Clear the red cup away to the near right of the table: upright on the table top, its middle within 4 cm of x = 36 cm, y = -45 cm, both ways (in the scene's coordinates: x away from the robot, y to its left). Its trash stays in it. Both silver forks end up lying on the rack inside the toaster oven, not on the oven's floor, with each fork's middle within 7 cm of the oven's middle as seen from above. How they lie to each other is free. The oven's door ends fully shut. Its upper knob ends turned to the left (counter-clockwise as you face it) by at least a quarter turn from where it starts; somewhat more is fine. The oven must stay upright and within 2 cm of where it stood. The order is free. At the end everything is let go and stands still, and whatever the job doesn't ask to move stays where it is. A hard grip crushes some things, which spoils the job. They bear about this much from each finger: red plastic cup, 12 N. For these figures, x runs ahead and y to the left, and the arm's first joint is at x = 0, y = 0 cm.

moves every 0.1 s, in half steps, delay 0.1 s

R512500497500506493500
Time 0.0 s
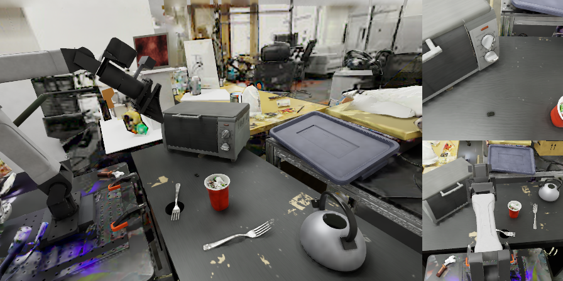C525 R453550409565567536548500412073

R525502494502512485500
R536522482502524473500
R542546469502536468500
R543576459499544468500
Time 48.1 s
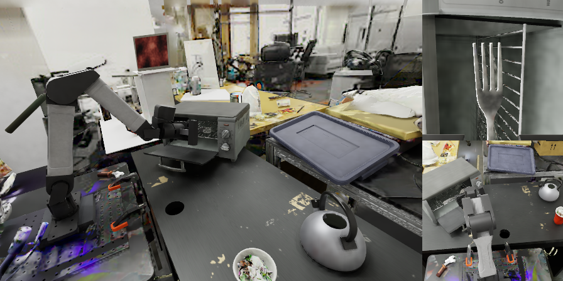C525 R470582465558533574486594469008

R527522551499502503493
R524526542
R517526532
R515524528
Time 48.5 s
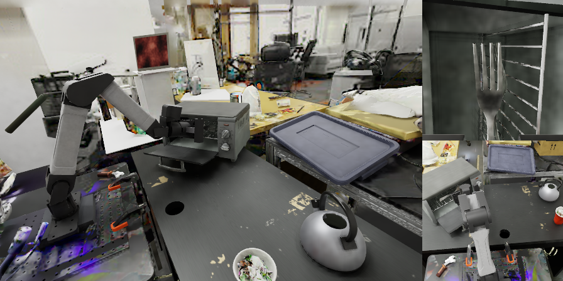C525 R474586473558532574486594470008

R510516520
R507512515498500501493
R503508508
R501504506
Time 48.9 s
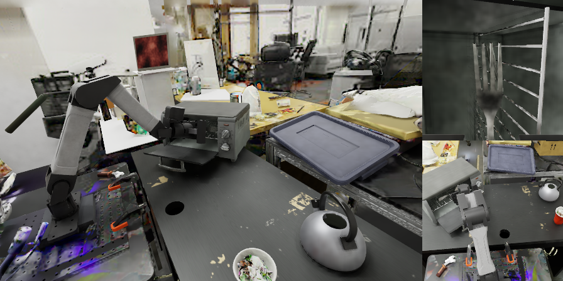C525 R475587475558533574486594470008

R500504504
R499502503
R499502503
R499504503
R499504503
R499504503
R500504500
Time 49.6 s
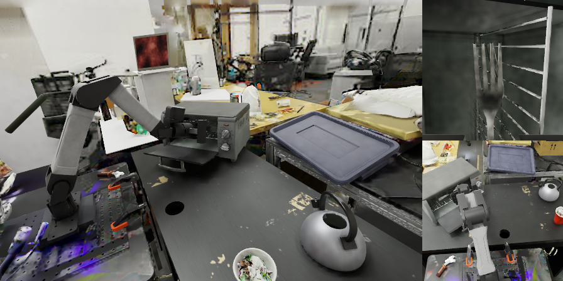C525 R476587476559532574486594470008

R499506498
R499506498
R499506498
R499506498
R499506498
R499504498
R499504498
hold
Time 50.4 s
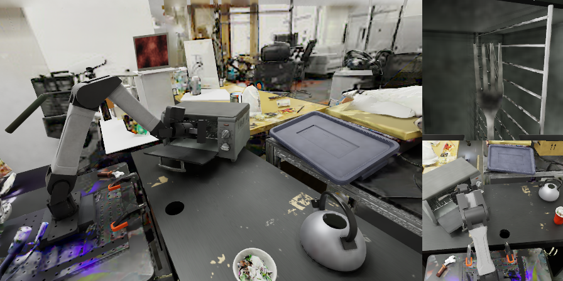C525 R476588476558533574486594469008

hold
hold
R500498500500500500514
R500496500500500500513
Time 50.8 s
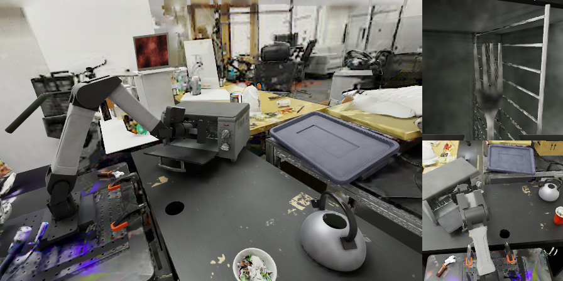C525 R475588476558533574486594469008

R497492495502498499513
R493490488
R482486471
R472482451
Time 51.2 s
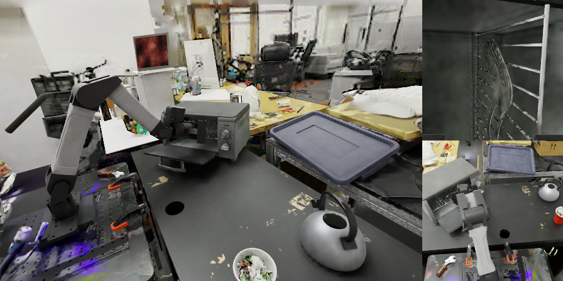C525 R475588476558534574485594469020

R450474420500494500500
R437464398499492498500
R429456379497482499500
R426458370493474500500
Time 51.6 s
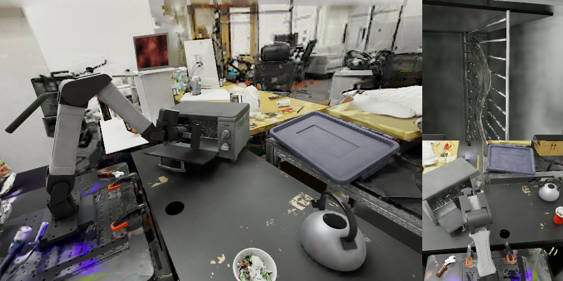C525 R468587462557537573482593467020

R434462364491462501500
R438468359489452505500
R452478370492452505500
R456486381496452505500
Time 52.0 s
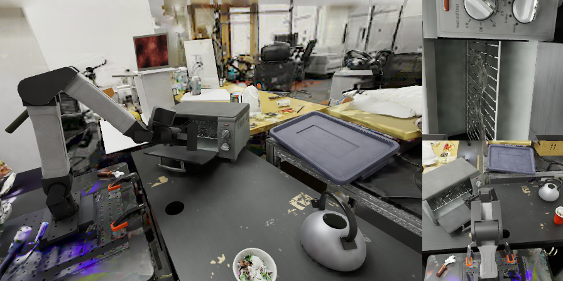C525 R466581438549541577485591461020

R468482419501462502500
R482470448505472497500
R480470479506478494500
R478476495506484494500
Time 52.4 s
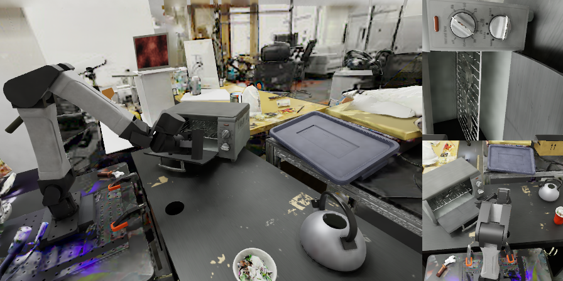C525 R467581426541543581487590459020

R478482499505488497500
R484482501505490497500
R486482500505492497500
R487482499504492495500
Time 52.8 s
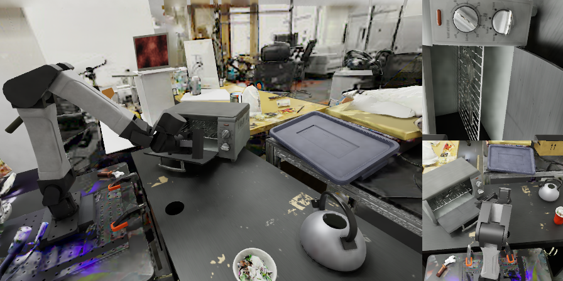C525 R465580426538542582488590459020

R490484499504494495500
R491484501502496496500
R496486500
R497490499
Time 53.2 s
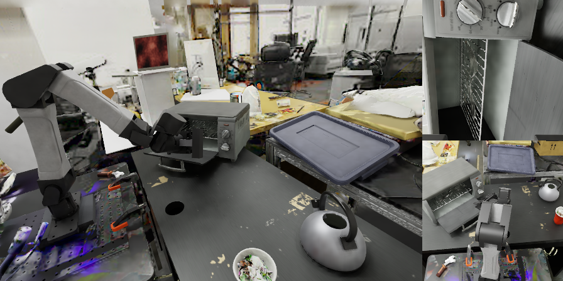C525 R464579427536541584490591460020

R499496498
hold
hold
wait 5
R497508488499498498481
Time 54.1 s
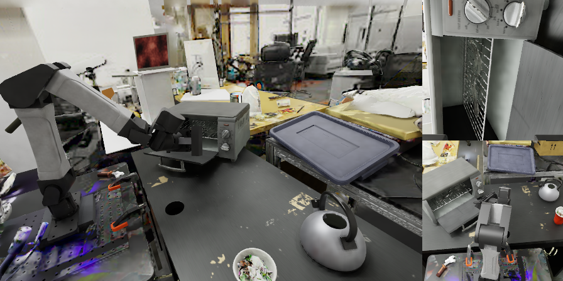C525 R464578427536540584491591460020

R492514476499496498481
R492528446501494497493
R488542425502494496500
R495560416506498499500
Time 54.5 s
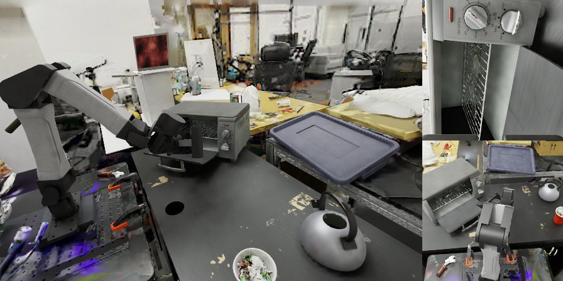C525 R465579421538539584494592460000

R501572422509500499500
R505584452514502503500
R513586475519506500500
R518582498518506498500
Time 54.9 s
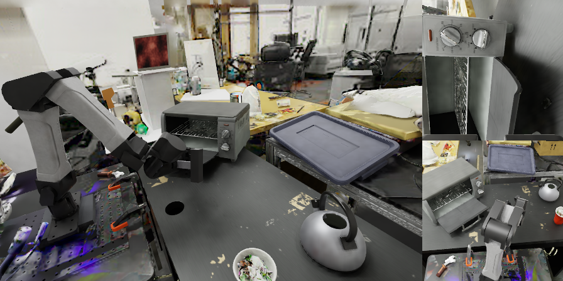C525 R466590407542536583489593465000

R524574511518508498500
R530560529513506499500
R532550544511506498500
R533538560506502499500
